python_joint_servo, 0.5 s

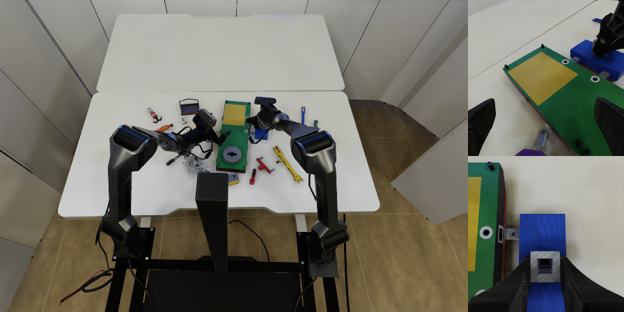R joints 23 128 -88 -24 33 46, 486 -135 55, 49 -3 -87, -6 -100 0, 26. L joints -27 119 -55 15 -36 3, 449 47 90, 73 -54 -42, -65 -74 -16, 100. Camera -198 -17 968, 50 0 -87, 3 -100 2
right.servo_j([0.409, 2.227, -1.536, -0.426, 0.574, 0.803])
right.gripper.move(0.026)
left.servo_j([-0.477, 2.081, -0.968, 0.265, -0.630, 0.059])
left.gripper.move(0.100)

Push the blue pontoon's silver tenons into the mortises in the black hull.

right.servo_j([0.417, 2.231, -1.546, -0.422, 0.581, 0.803])
right.gripper.move(0.014)
